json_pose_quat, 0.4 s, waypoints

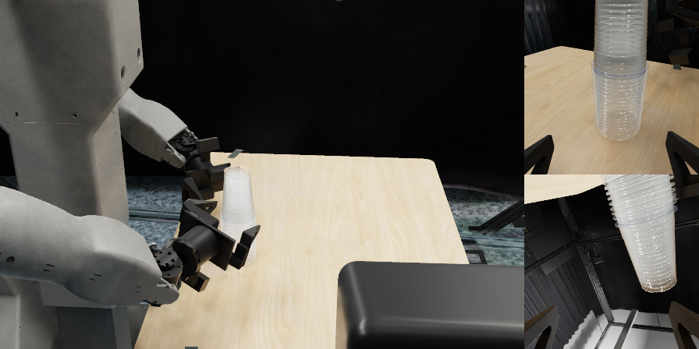R 336 -163 150, 46 89 -2, -85 44 28, 89. L 295 39 73, 48 -87 -10, -88 -48 0, 89. Camera 448 -1200 760, -5 89 -45, 100 6 0
{"right": {"position": [0.336, -0.163, 0.150], "rotation": [0.539, -0.282, 0.657, 0.445], "gripper": 0.089}, "left": {"position": [0.295, 0.039, 0.073], "rotation": [0.340, 0.637, -0.377, 0.579], "gripper": 0.089}}

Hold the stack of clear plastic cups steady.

{"right": {"position": [0.329, -0.139, 0.137], "rotation": [0.556, -0.448, 0.496, 0.494]}, "left": {"position": [0.298, 0.021, 0.058], "rotation": [0.369, 0.613, -0.401, 0.572]}}
